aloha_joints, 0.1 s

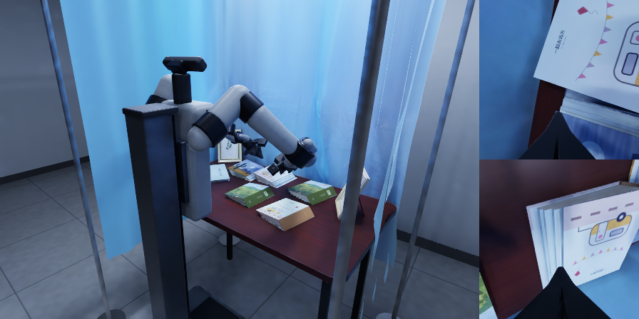R joints -33 40 -39 -93 -66 -43 -37, 507 -80 77, 31 44 -84, 10 87 49, 0. L joints -47 38 -59 -86 4 19 -24, 583 99 98, 54 -40 -74, -84 -17 -52, 0. Camera -636 -760 626, 72 60 -34, 64 -77 0
[-0.816, 0.668, -1.025, -1.499, 0.074, 0.325, -0.420, 0.00, -0.574, 0.692, -0.678, -1.624, -1.145, -0.746, -0.646, 0.00]

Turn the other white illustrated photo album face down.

[-0.773, 0.617, -1.004, -1.404, 0.023, 0.271, -0.420, 0.00, -0.546, 0.640, -0.677, -1.553, -1.239, -0.751, -0.582, 0.00]
